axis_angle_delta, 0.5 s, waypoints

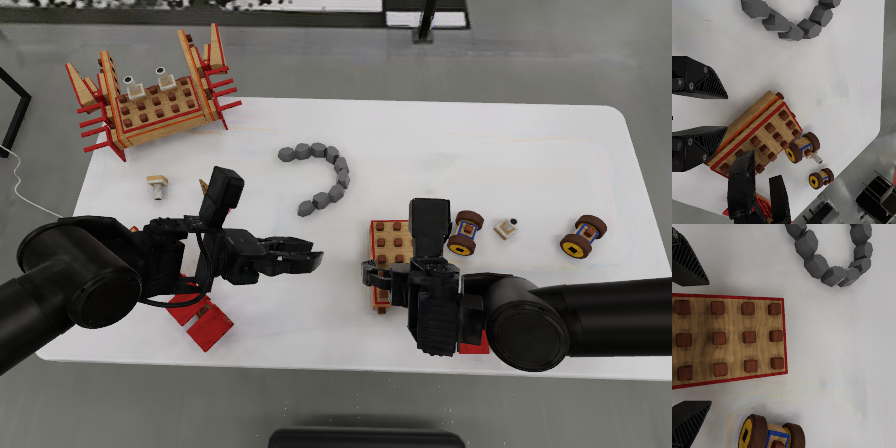R 421 -28 66, 49 0 -87, 1 -100 0, 103. L 425 133 103, 24 -76 -61, -66 -59 47, 28. Camera 213 86 740, 39 1 -92, 2 -100 0

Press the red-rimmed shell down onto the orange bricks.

right position: -0.5 -0.7 2.6; rotation: 0.40 0.47 -0.79 15.5; gripper: 6.1
left position: 1.7 -4.9 -0.3; rotation: 0.72 0.68 0.16 17.8; gripper: 0.9
